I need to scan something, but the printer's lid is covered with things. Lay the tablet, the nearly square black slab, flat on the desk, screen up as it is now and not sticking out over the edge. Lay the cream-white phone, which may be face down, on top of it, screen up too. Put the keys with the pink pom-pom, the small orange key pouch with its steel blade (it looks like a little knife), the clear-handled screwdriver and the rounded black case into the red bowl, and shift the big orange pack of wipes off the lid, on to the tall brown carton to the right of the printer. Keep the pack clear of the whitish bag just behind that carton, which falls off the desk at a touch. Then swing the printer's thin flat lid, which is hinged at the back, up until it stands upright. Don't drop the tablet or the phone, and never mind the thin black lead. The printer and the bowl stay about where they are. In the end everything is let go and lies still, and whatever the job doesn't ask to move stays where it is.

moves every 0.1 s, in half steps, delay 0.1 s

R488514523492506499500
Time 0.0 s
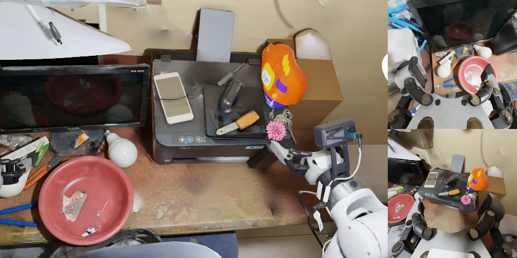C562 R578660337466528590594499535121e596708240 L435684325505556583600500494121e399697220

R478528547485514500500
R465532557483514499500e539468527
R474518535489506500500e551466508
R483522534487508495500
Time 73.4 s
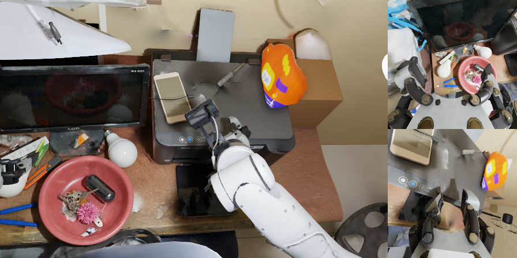C562 R552698357507564576579450534040e605684264 L435684325505556583600500494121e399697220

R500494563499532517500
R498496562499534517500
R499496560499534517500e448478547
R496496561497532516500e450470546
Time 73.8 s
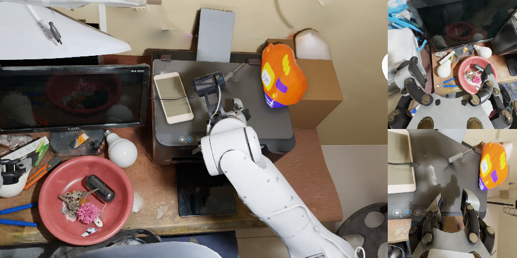C562 R553697369518566573591461513040e595682273 L435684325505556583600500494121e399697220

R501492564500532515500
R500492563500534515500
R499494560499534517500
R498492562499534517500
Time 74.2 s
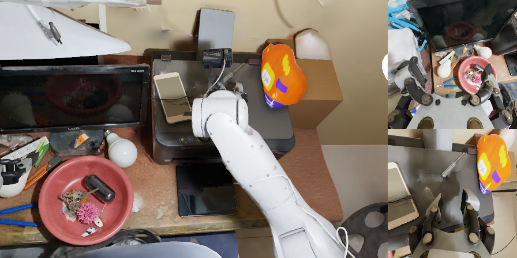C562 R554697382528569567595471491040e583676281 L435684325505556583600500494121e399697220

R500494561499532517500
R498496551500528515500
R498496536500520511500
R496508524498514510500
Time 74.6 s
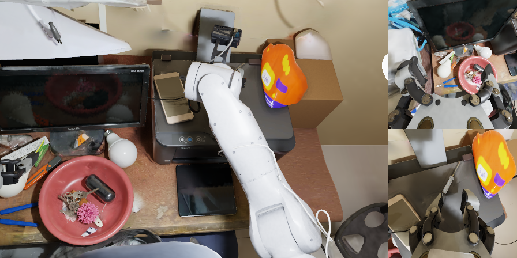C562 R554696392533572561594480472040e570670287 L435684325505556583600500494121e399697220

R499516519498512510500
R499518513499510508500
R498514510500508506500
R499512508500506506500
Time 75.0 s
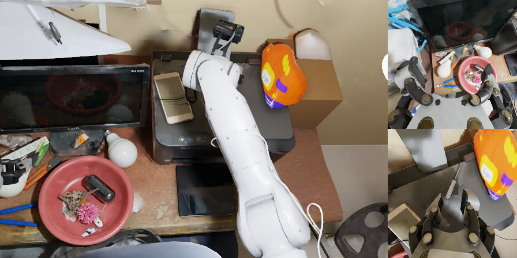C562 R554699396534574558593485466040e564666288 L435684325505556583600500494121e399697220

R500510506500506504500
R501510507500506504500
R500510506498504504500
R500508506498504504500
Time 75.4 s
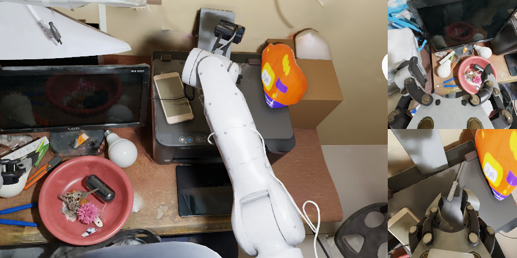C562 R554701397533575557592487463040e561665288 L435684325505556583600500494121e399697220

R500506506500504504500
R499504502
hold
hold
